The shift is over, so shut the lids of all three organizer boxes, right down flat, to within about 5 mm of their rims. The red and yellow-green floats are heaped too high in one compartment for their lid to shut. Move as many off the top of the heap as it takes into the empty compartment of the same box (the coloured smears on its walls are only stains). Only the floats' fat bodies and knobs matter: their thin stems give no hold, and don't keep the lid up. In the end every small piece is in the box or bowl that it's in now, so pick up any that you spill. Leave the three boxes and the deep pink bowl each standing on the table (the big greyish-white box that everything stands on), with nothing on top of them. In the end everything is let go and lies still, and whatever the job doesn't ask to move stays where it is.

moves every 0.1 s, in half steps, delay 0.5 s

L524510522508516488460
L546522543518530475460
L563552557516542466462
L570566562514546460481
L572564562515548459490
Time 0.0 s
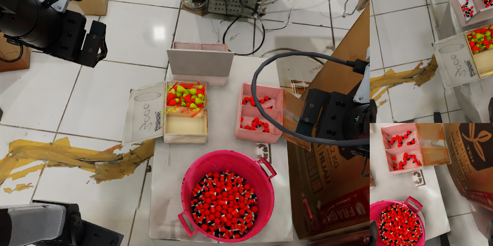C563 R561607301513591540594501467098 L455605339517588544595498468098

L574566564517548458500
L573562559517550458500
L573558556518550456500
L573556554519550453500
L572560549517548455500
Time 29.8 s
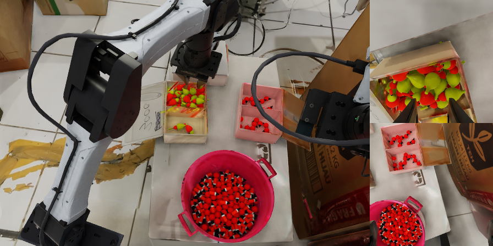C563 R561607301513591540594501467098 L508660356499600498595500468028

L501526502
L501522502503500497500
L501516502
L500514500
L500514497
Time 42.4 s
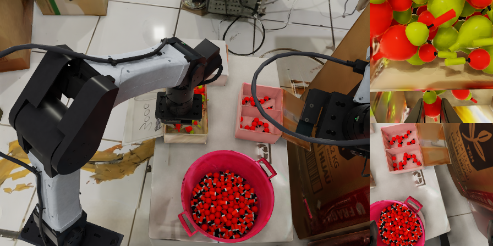C563 R561607301513591540594501467098 L500672334500600499600500496016

L503496503
L503496503
L503496503
L503496503
L501496502
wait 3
L494498492497498503514
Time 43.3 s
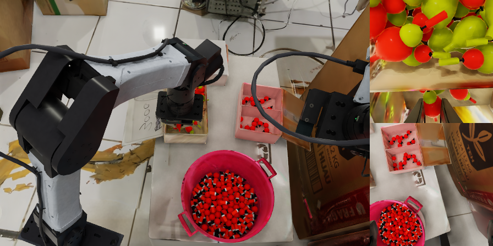C563 R561607301513591540594501467098 L500672334500600500600500494016

L487498485492498506511
L490464488494506505506
L492430491496514501500
L501424502497536500500
L505428509496558501500
L507450512494576502500
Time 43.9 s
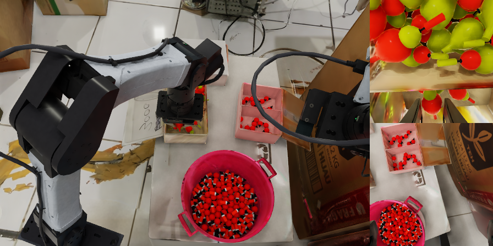C563 R561607301513591540594501467098 L500672334500600500600500494024

L506472513493588504500
L503500510489594509500
L502514512488596510500
L506512513491598508500
L508506516492600506500
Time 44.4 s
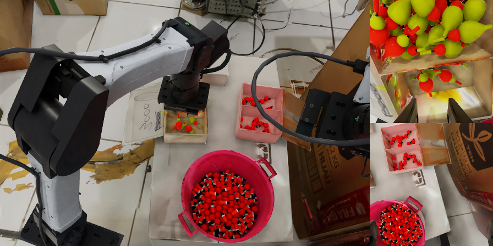C563 R561607301513591540594501467098 L503660338502600502597499477027

L510504518493602504500
L511506519491602505500
L511510519491596505500
L509510521491592505500
L508508516494574502500
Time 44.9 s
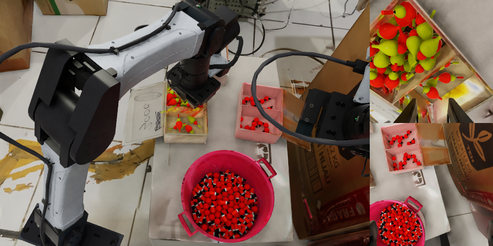C563 R561607301513591540594501467098 L507657343501600501570500429027

L509504511496558501500
L501506502494536502500
L499510498494520502500
L495514494493510504500
L494516492493506504500
